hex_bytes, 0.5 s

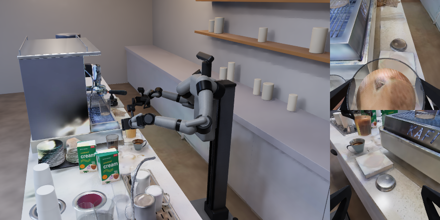R -192 723 2044, -29 23 -93, -95 2 31, 89. L -210 708 1683, -30 45 84, 94 0 33, 76. Base. Camera 873, 0 34 94, 100 0 0

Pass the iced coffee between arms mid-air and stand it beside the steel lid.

7A38619278D17E27CF01D94093BAC27F98117D0367800800800
